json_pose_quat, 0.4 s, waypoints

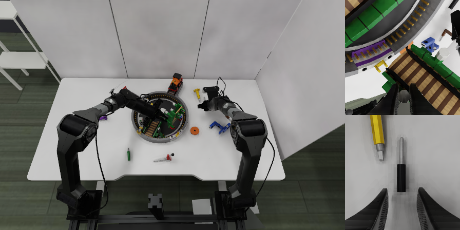R 483 -248 42, 49 6 -87, 13 -99 1, 31. L 351 -17 127, -8 -79 -61, 60 -52 60, 11. Camera -106 -36 939, 51 -2 -86, 1 -100 3
{"right": {"position": [0.483, -0.248, 0.042], "rotation": [0.014, -0.964, -0.063, -0.257], "gripper": 0.031}, "left": {"position": [0.351, -0.017, 0.127], "rotation": [0.408, 0.856, 0.268, -0.173], "gripper": 0.011}}

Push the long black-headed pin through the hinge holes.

{"right": {"position": [0.487, -0.246, 0.044], "rotation": [0.015, -0.962, -0.065, -0.264], "gripper": 0.030}, "left": {"rotation": [0.409, 0.856, 0.267, -0.172], "gripper": 0.000}}
